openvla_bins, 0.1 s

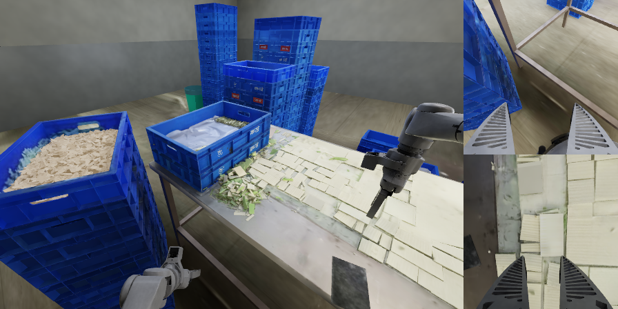R 519 201 687, -7 87 48, 69 -30 65, 67. L -201 495 788, 0 45 89, 100 2 -1, 119. Base. Camera 624, 0 -84 -55

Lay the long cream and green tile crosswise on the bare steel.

128 128 128 128 128 128 142 128 128 128 128 128 128 253 132 126 130
